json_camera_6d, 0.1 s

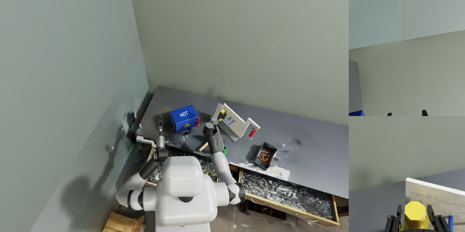R 371 -34 1421, 54 -46 70, 82 47 -33, 45. L -94 17 1244, -2 -87 49, 14 -49 -86, 57. Camera 1340, -2 -56 -83
{"right": {"position": [0.371, -0.034, 1.421], "rotation": [0.173, -0.754, -0.633, 0.820, 0.466, -0.331], "gripper": 0.045}, "left": {"position": [-0.094, 0.017, 1.244], "rotation": [-0.990, -0.051, -0.131, 0.139, -0.488, -0.861], "gripper": 0.057}}

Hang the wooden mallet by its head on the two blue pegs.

{"right": {"position": [0.371, -0.034, 1.421], "rotation": [0.175, -0.754, -0.633, 0.820, 0.467, -0.330], "gripper": 0.049}, "left": {"position": [-0.094, 0.017, 1.244], "rotation": [-0.990, -0.051, -0.131, 0.139, -0.489, -0.861], "gripper": 0.058}}
